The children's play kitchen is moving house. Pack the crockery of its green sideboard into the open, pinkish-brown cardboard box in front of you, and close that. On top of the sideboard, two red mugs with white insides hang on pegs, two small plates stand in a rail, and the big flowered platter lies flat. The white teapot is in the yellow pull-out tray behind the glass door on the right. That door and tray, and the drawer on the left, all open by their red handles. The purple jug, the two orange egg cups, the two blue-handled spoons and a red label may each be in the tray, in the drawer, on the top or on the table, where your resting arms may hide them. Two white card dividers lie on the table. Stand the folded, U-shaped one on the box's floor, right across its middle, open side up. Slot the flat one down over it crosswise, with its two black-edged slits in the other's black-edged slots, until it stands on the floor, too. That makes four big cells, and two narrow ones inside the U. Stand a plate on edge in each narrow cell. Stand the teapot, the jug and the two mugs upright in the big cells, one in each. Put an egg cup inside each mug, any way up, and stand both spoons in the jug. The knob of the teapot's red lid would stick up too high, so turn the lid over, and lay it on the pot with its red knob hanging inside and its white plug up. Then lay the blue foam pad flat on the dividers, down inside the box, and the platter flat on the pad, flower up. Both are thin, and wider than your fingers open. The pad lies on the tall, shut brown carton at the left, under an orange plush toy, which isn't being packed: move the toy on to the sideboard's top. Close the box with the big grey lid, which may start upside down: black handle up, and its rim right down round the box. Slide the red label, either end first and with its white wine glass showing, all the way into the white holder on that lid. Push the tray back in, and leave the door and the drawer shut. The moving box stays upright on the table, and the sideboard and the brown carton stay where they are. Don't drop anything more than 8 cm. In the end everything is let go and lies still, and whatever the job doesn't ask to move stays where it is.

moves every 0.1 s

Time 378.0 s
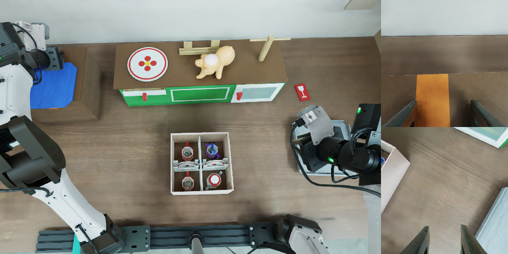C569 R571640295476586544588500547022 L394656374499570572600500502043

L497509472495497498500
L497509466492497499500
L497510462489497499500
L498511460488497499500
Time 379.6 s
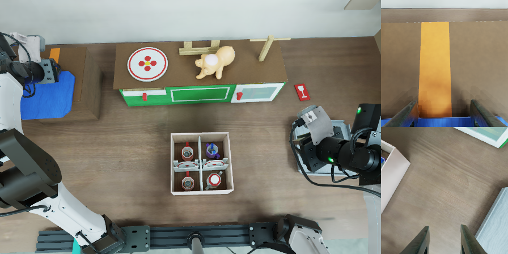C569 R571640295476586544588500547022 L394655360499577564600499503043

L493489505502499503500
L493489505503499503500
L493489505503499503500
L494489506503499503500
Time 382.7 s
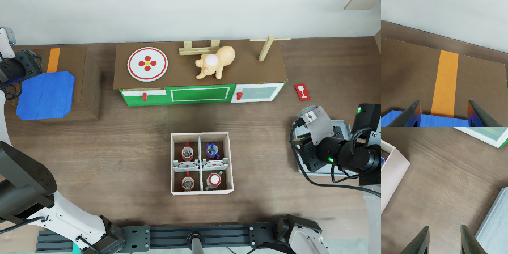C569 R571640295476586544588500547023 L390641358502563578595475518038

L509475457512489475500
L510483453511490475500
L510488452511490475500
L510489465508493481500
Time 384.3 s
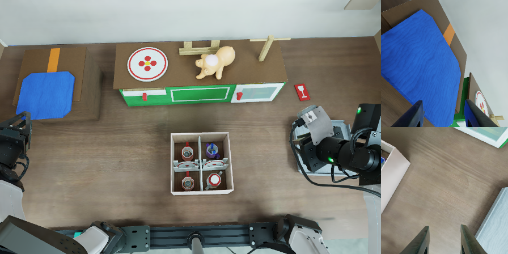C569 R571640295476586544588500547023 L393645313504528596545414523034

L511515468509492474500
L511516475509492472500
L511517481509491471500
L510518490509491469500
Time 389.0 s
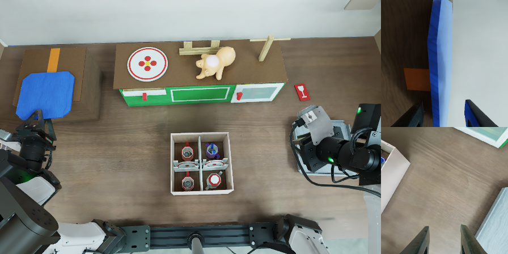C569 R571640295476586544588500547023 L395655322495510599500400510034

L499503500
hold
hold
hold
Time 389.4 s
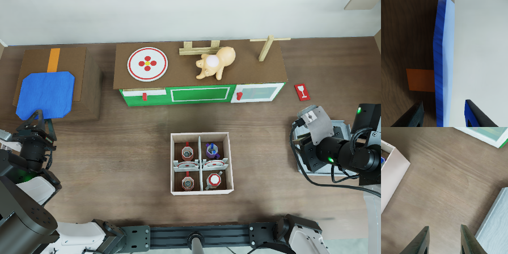C569 R571640295476586544588500547023 L395656322495510599500401510034

L500500500500500500466
L500500500500500500466
L500500500500500500490
L501505499498499499495
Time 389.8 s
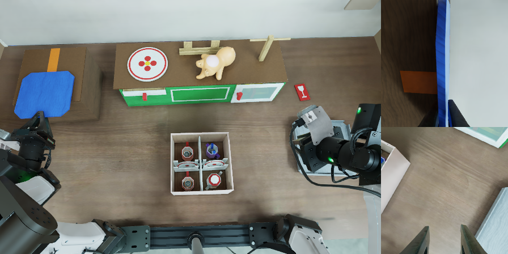C569 R571640295476586544588500547023 L395654323495508600500400508005

L501505498498499499495
L501505498498499499495
L501505499
L501504499
L501503499
L501503499
L500504499
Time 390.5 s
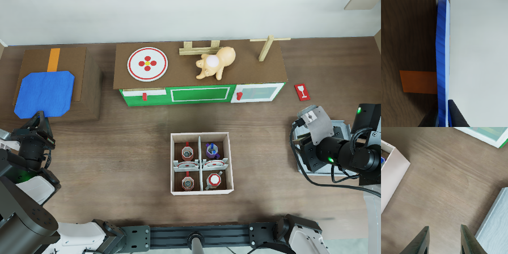C569 R571640295476586544588500547023 L395654323495509599500400509005

L500504499
L500504499
L500504499
L500504499
L500504499
L500504499
L500504499
L500503499
L501492498502500503495
L501481498504500505495
L501469497503501505495
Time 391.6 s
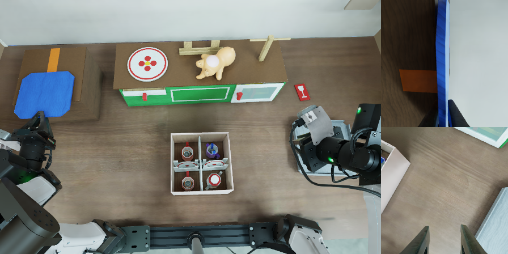C569 R571640295476586544588500547023 L395654322494509599501400509005

L501457497502503504495
L507453497503512506495
L513454499505520506495
L525457496506527507496
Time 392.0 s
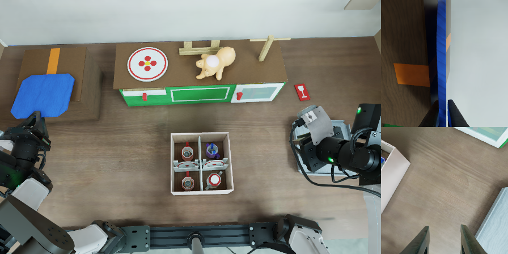C569 R571640295476586544588500547023 L396650320498516599500401516005

L539457493506532507496
L551458491507534507496
L556460490508534507496
L550461491510530507496
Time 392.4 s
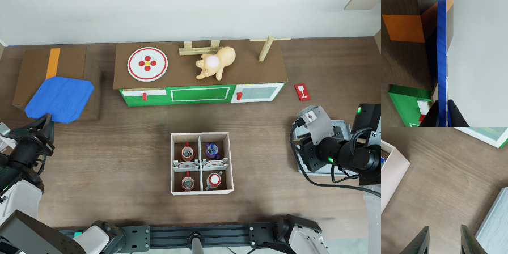C569 R571640295476586544588500547023 L408648317521521595503402521005

L549462490511527507496
L551463490511526507496
L553463489510526506496
L537463493512520507496
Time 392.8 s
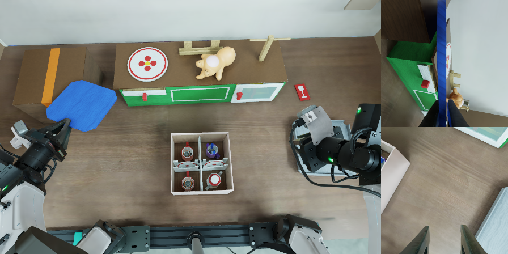C569 R571640295476586544588500547023 L422647312540523589507403522005

L534464494513519507496
L537465492512518506496
L545463490513520506496
L531460494515517507496
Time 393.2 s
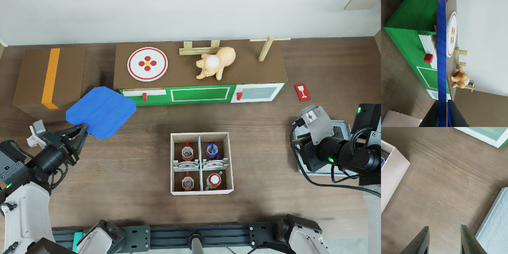C569 R571640295476586544588500547023 L434648308552526581510404524005

L532462493515516506496
L535463493515517505496
L542462491515519505496
L530464494515515503496
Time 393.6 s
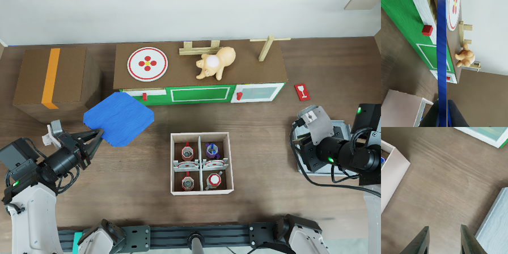C569 R571640295476586544588500547023 L445648305561528574515404524005

L529466495515514502496
L535468493513515500496
L544471488510517499496
L533474491509513498496
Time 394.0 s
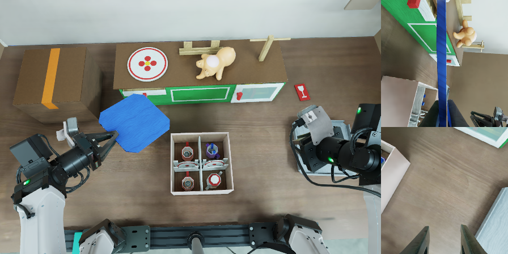C569 R571640295476586544588500547023 L457646302571528565522404517005

L531477491508512498496
L535479490507513497496
L542479488507515497496
L531477492506511496496
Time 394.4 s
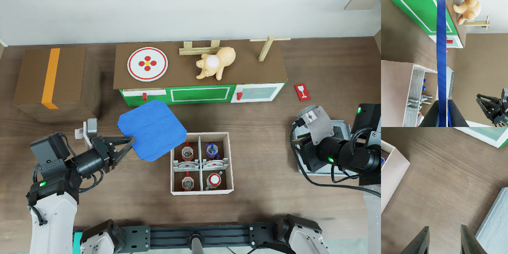C569 R571640295476586544588500547023 L468647298578529555527405513005

L530479491504512495496
L535481490503514495496
L542482488504517495496
L543483487503518495496
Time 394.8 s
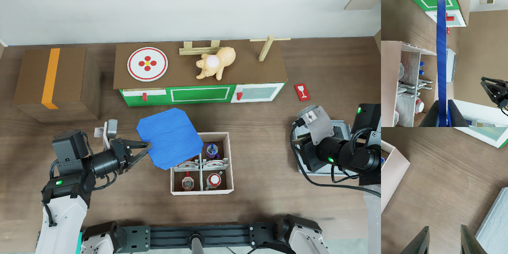C569 R571640295476586544588500547023 L480649294585531542530405510005

L542484487501519495496
L535484490501516494496
L532486492501517494496
L530487493501519494496
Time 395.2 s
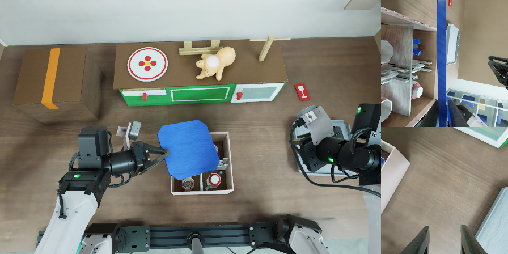C569 R571640295476586544588500547023 L491653289591534524533406510005

L524484495502516494496
L519479499506519494496
L517475502508520493496
L515475506510518492496
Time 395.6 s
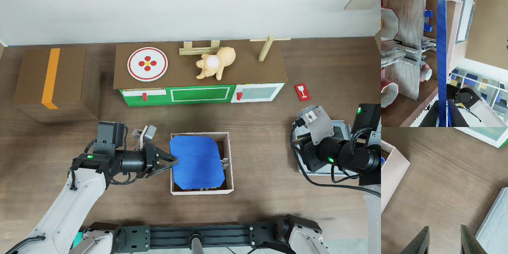C569 R571640295476586544588500547023 L496659285592539505538409515005

L512474509514512489496
L510471512515507488496
L508474510512505488496
L508477508508504488496
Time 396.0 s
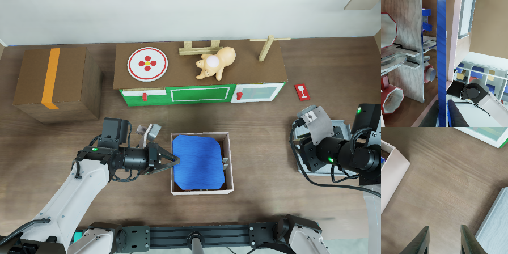C569 R571640295476586544588500547023 L497660286592539502539408506005

L507479507506503488496
L507481505505503488496
L507482503504503489496
L507479504504503489496
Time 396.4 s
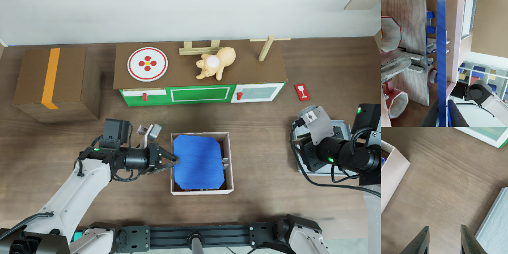C569 R571640295476586544588500547023 L497662286592539502539408504005

L507476505504503489496
L507475505504503489496
L507474505504502488496
L507474505504502488496
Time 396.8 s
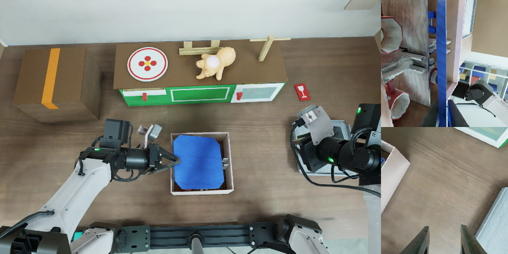C569 R571640295476586544588500547023 L497663286592539502539408503005

L507473505504502489496
L506475502502502490496
L505478503502502491496
L504480503503502493496
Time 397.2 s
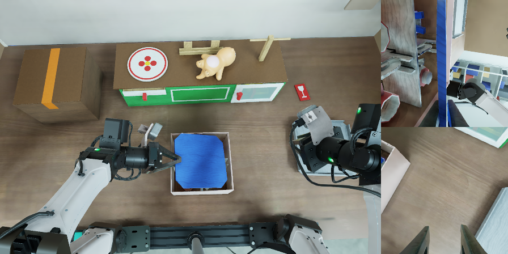C569 R571640295476586544588500547023 L498660287594533501533406503005

L503484503503502495496
L501490502503501497496
L500496501
hold
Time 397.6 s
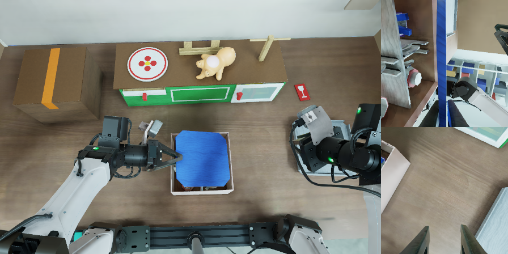C569 R571640295476586544588500547023 L499656287596529501529404501005

hold
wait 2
L499504502501500499496
L498507502501500498496
L498509502500500497496
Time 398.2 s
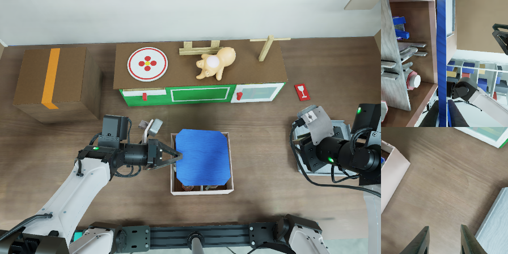C569 R571640295476586544588500547023 L499655288596528501528404497005

L498513499497500496496
L498517498496500495496
L498519495495500495496
L498517493493500497496
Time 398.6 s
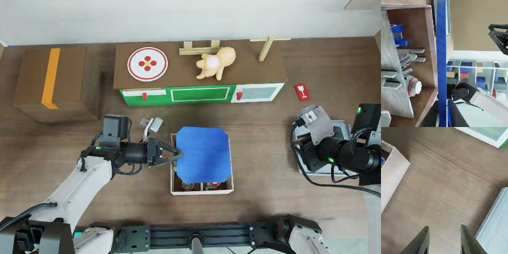C569 R571640295476586544588500547023 L499657290597523501523403493005

L498513492492500499496
L498511494492499499496
L497511494493499500496
L497512494493499500496
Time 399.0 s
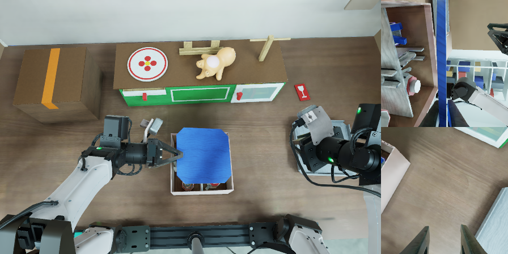C569 R571640295476586544588500547023 L499657289597522501522403494005

L497512494493499500496
L498510495494499500496
L499506496497500500496
L500503498
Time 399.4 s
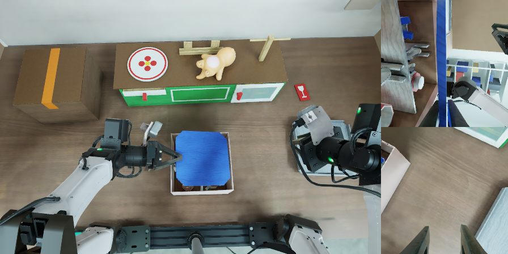C569 R571640295476586544588500547023 L498660288597522500522403499005

hold
hold
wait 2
L500504500
L500508500
